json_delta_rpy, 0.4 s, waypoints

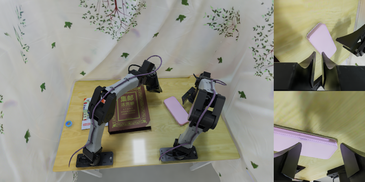R 260 -354 61, 8 -7 -99, -77 -63 -2, 86. L 357 -168 128, 23 -64 -73, -15 -77 62, 13. Camera -169 -17 908, 56 -1 -83, -6 -100 -3

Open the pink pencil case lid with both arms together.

{"right": {"position": {"x": 38.3, "y": 8.3, "z": -8.3}, "rotation": {"roll": -0.6, "pitch": 1.1, "yaw": -16.2}, "grip": 1.00}, "left": {"position": {"x": 0.1, "y": -0.1, "z": 0.1}, "rotation": {"roll": 0.1, "pitch": 0.1, "yaw": -0.1}, "grip": 0.17}}
